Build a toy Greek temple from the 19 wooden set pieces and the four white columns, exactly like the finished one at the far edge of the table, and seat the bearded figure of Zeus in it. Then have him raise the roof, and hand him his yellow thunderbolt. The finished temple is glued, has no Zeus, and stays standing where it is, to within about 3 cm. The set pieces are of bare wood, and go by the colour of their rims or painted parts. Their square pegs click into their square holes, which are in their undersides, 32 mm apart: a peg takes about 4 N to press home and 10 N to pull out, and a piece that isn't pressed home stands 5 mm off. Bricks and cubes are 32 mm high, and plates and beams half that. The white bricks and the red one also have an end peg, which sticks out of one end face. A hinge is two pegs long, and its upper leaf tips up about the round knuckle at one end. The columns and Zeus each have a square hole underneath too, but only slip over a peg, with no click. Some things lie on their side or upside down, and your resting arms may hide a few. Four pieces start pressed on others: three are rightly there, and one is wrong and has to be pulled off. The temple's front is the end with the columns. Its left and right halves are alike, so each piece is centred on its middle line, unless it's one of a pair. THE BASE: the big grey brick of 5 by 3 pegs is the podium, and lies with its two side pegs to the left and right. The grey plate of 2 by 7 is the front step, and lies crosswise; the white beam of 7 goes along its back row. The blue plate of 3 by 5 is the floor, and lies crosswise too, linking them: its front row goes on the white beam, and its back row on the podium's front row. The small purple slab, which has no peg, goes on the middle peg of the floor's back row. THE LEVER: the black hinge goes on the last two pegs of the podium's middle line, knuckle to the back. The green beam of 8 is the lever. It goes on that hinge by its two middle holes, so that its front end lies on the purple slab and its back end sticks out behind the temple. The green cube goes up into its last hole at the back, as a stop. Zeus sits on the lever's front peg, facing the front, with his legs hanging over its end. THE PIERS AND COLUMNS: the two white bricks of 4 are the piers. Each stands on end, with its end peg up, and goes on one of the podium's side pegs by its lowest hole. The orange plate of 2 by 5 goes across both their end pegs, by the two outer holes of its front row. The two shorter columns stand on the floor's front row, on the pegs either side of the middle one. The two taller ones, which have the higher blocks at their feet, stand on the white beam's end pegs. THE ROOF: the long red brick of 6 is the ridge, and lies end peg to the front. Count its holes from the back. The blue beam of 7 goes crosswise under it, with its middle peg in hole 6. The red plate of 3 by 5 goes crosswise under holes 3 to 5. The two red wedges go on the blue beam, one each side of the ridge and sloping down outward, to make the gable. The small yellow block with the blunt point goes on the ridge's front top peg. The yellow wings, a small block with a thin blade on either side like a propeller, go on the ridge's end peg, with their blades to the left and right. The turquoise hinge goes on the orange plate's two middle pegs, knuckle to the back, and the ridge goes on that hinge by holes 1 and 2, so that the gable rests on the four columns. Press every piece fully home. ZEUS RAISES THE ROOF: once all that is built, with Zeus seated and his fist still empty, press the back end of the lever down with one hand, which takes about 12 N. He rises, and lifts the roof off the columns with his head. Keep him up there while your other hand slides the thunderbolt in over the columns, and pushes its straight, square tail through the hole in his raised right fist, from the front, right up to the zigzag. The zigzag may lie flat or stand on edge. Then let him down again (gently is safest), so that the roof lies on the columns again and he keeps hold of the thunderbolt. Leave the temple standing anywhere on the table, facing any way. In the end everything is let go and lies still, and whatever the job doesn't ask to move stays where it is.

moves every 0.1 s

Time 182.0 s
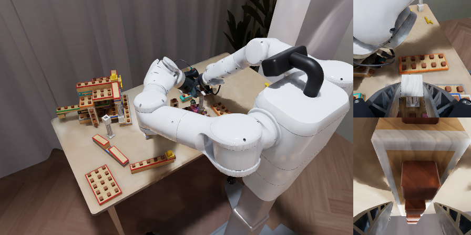C545 R532734555478571567405500469055e585630468 L532700488566570527537501407028e484637393

hold
hold
hold
R501500500500500500460 L500500500500500500514
R501500500500500500460 L500500500500500500513
R501500500500500500460 L500500500500500500510
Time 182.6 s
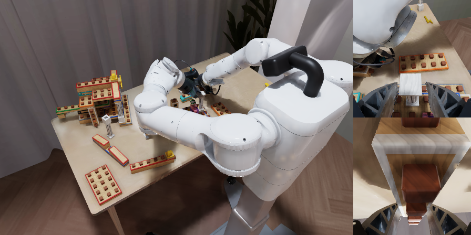C545 R532734555478571567405500469031e585630468 L532700488566570527537501407039e484637393

R500500501500500500470
R500500501500500500470
R501500501501500500470
R500500500
hold
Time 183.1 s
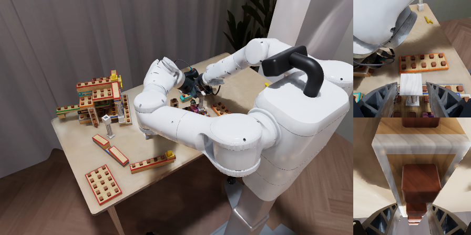C545 R532734555478570568405500469031e585630468 L532700488566570527537501407039e483637393

L498493499500501500500
L496487498501502501500
R501486500 L494484499
R501474500 L495486498501501501500
R500469504500501501490 L496489499
